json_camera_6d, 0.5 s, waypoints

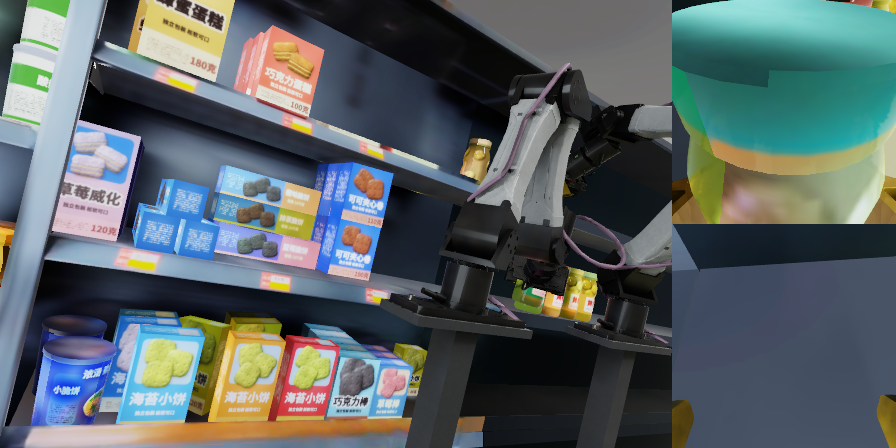R 511 -91 1029, -51 48 72, 86 23 46, 94. L 443 125 916, 30 35 89, 89 23 -39, 62. Camera 91, 23 -97 1
{"right": {"position": [0.511, -0.091, 1.029], "rotation": [-0.051, -0.849, 0.526, 0.860, 0.231, 0.456], "gripper": 0.094}, "left": {"position": [0.443, 0.125, 0.916], "rotation": [0.343, -0.907, 0.243, 0.892, 0.234, -0.388], "gripper": 0.062}}

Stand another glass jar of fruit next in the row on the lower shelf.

{"right": {"position": [0.511, -0.091, 1.029], "rotation": [-0.051, -0.849, 0.525, 0.859, 0.231, 0.456], "gripper": 0.094}, "left": {"position": [0.424, 0.116, 0.956], "rotation": [0.286, -0.934, 0.213, 0.937, 0.226, -0.267], "gripper": 0.045}}
